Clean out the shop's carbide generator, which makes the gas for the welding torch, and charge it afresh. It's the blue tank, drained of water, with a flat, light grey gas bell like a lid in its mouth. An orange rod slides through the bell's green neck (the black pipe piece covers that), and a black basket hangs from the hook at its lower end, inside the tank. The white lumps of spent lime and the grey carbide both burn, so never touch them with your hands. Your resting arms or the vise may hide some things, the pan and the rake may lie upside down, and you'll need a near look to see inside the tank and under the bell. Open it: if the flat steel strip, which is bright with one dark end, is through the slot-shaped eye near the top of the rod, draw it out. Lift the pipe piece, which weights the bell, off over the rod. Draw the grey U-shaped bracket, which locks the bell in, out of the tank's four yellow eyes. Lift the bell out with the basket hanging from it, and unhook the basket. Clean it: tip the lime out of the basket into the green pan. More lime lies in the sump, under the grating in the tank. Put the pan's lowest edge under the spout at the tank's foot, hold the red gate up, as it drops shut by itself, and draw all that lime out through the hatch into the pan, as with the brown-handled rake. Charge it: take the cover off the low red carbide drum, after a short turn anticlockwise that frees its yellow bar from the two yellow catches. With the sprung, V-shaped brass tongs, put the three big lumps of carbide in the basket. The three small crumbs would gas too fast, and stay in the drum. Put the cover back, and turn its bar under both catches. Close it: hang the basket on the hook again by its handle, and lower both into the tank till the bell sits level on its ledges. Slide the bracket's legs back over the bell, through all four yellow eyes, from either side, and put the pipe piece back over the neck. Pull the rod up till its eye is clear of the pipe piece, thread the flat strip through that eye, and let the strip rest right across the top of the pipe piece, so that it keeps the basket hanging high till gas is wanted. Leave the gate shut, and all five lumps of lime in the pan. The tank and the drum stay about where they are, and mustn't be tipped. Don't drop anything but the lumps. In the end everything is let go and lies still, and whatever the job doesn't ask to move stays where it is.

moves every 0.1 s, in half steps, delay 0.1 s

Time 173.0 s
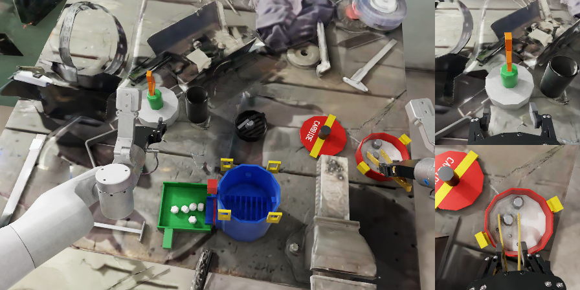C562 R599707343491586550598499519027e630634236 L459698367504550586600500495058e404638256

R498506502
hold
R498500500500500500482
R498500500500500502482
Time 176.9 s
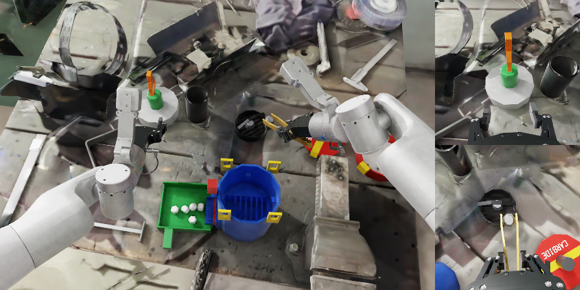C562 R538696362467582547581499559021e599631261 L459698367504550586600500495058e404638256

R482506498
R482504500500496500490
R484502502
R484502502
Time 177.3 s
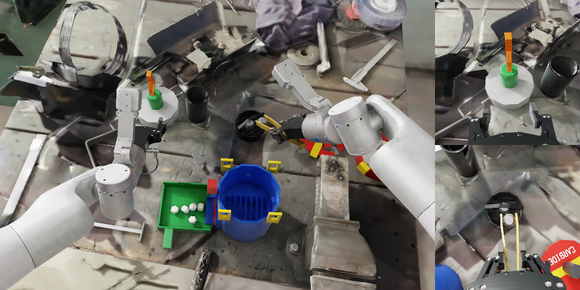C562 R535697362465581546579499561021e597631262 L459698367504550586600500495058e404638256

R484504500500496500490
R488502500
R496500501
hold
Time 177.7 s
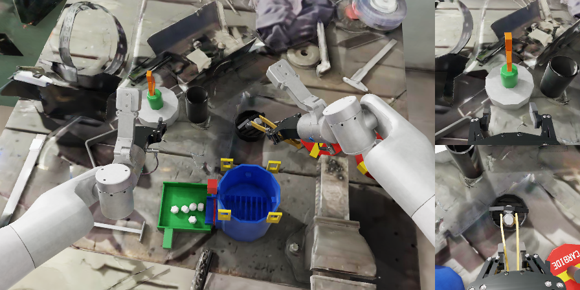C562 R533698362464582546578499562021e595631263 L459698367504550586600500495058e404638256

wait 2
R494510499
R490518497
R489522495
R491514495
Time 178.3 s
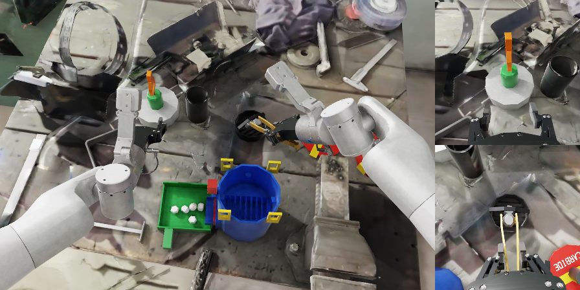C562 R532700362464581546578499562021e595632263 L459698367504550586600500495058e404638256

R494512497
R492512497
R492514497
R492514497
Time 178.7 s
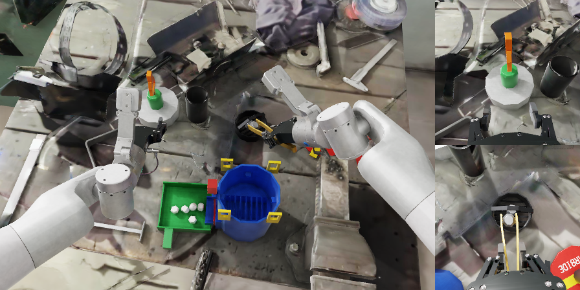C562 R531702361464581546578499562021e595634263 L459698367504550586600500495058e404638256

R492514497
R496510497
R498506498500500500514
R498502500500500500506
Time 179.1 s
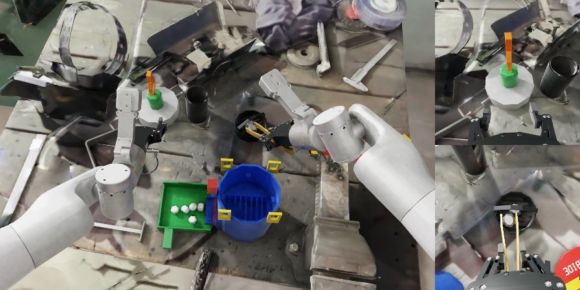C562 R530704361464581546578499563023e594635263 L459698367504550586600500495058e404638256

hold
R500500500500500500495
R500502498500500500495
hold
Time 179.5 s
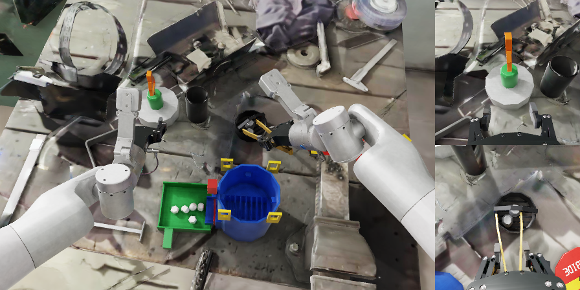C562 R530704361464581546578499563031e594635263 L459698367504550586600500495058e404638256

R500502500500500500506
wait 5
R519462493500502500500
R537424489498506500500
R561430504500510500500
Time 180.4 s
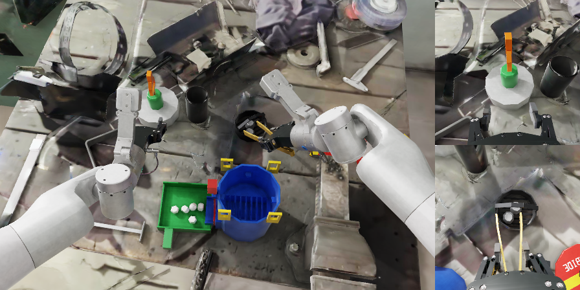C562 R531701359465582545578500562031e596633263 L459698367504550586600500495058e404638256

R573464514502512500500
R578490512500514498500
R551496507498510498500
R549494507498508498500
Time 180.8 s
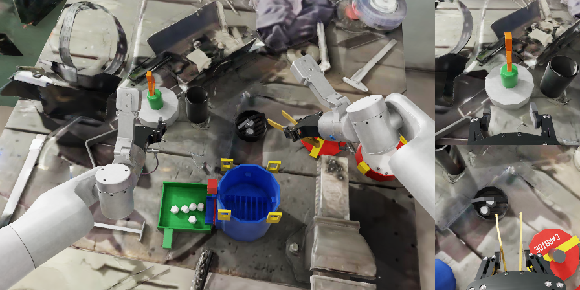C562 R545694361469582548583499555031e602629259 L459698367504550586600500495058e404638256

R562494508498512500500
R580492511500516498500
R553496507500510498500
R551496501500510500504
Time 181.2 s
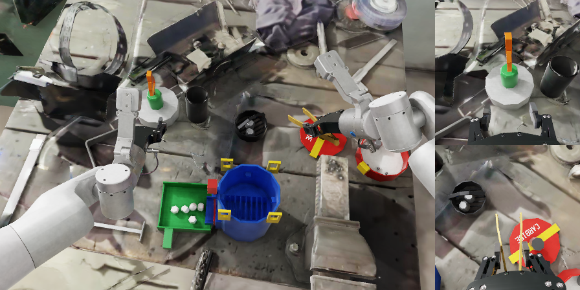C562 R556693363473583549587499549031e606629257 L459698367504550586600500495058e404638256

R564498495498514500490
R580498495498518498504
R550498497500510500500
R547500490500510500500
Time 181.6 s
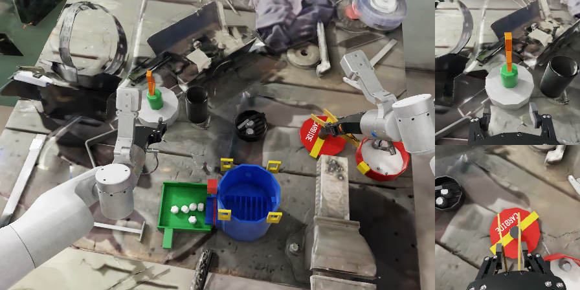C562 R568693363478583551591499541027e611629254 L459698367504550586600500495058e404638256

R558504482500516500500
R574506478500518500500
R548506485498512500500
R546506482500512500500
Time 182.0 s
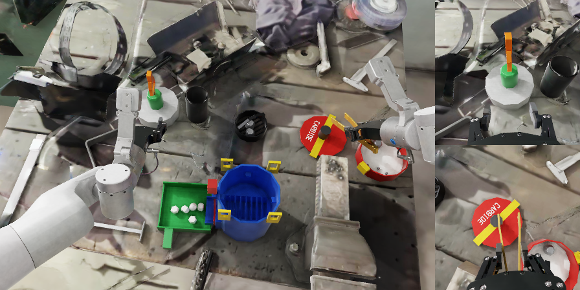C562 R579694360483583553595499532027e617630250 L459698367504550586600500495058e404638256

R553508475500516500500
R567510471500518500500
R546506480500512500500
R536504483500510502500
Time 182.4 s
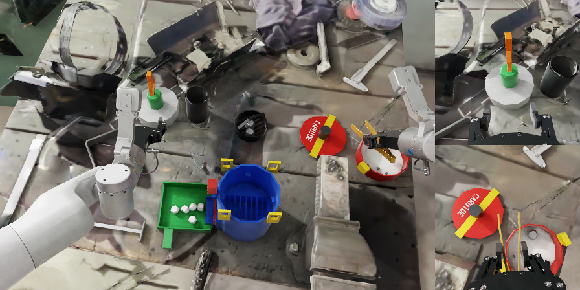C562 R590696355489583554598499522027e623631244 L459698367504550586600500495058e404638256

R532504484500510502500
R534506485500510500500
R527504488500506500500
R521502489500506500500
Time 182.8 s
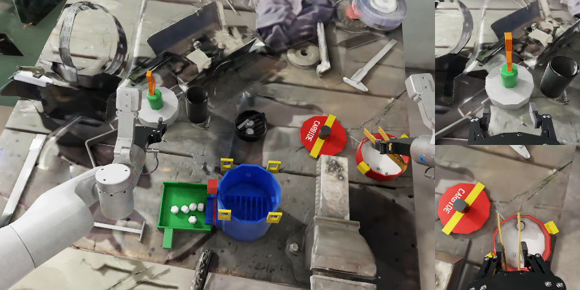C562 R596697352492583555599499515027e626632241 L459698367504550586600500495058e404638256

R517502492
R513502492500504500500
R513500494
R513500494500504500500
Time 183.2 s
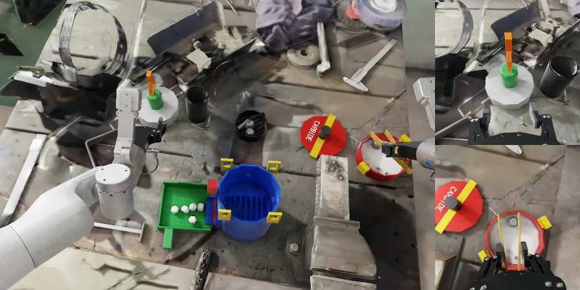C562 R599698351494583555599499512027e628632239 L459698367504550586600500495058e404638256

R513500494
R509500495
R506500497
hold
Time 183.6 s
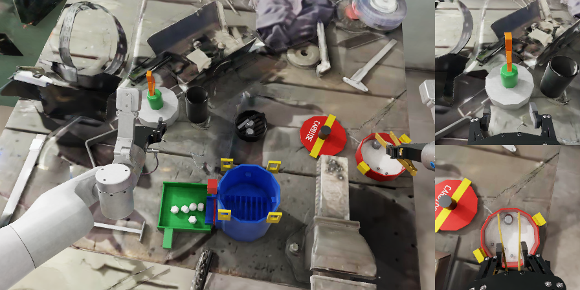C562 R602698350495583555599499510027e629632238 L459698367504550586600500495058e404638256

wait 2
R502518502498494500500
R503532504496488501500
R506536501496490499500
R502528502498494498500
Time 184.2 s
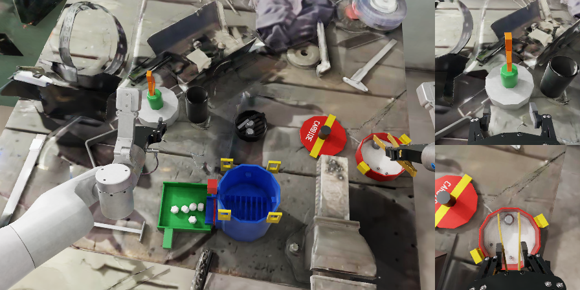C562 R602702350492584554599499516027e628633238 L459698367504550586600500495058e404638256

R501522504
R499518504
R498512502
R498510502
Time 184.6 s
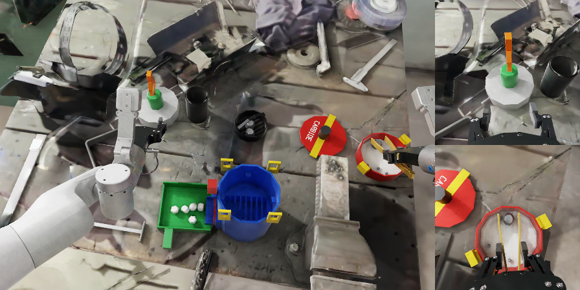C562 R602706351491584553598499517027e627634240 L459698367504550586600500495058e404638256

R498512502
R498514502
R498516502
R500510502
